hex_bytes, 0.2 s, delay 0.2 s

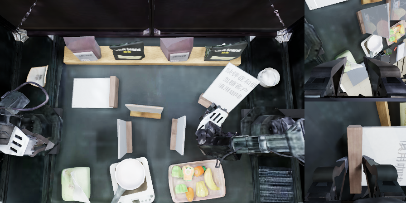R 244 806 89, 33 70 64, 41 -71 57, 23. L -302 579 -36, 41 90 -10, 87 -43 -27, 33. Camera 865, 0 99 14, 100 0 0

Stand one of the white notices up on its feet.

80477F81A8077E9810FFF800800800800800800785
